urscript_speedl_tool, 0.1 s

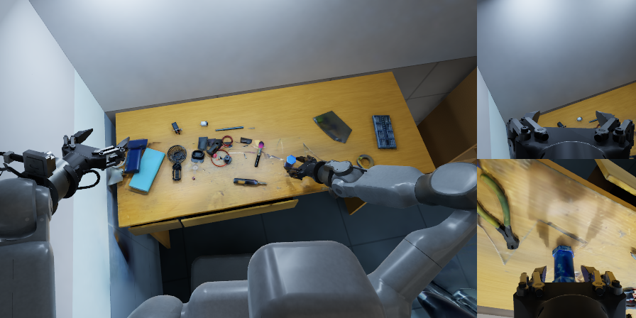R 209 1183 498, -42 75 52, -77 0 -63, 58. L -289 687 358, 18 58 80, 97 1 -23, 89. Camera 1222, 1 92 40, 100 -1 0

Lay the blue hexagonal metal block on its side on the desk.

speedl(in_tool([0.000, -0.002, 0.008, -0.05, 0.00, -0.05]), a=5) # right
rq_move(203) # right
speedl(in_tool([0.000, 0.000, 0.000, 0.00, 0.00, 0.00]), a=5) # left
rq_move(0) # left
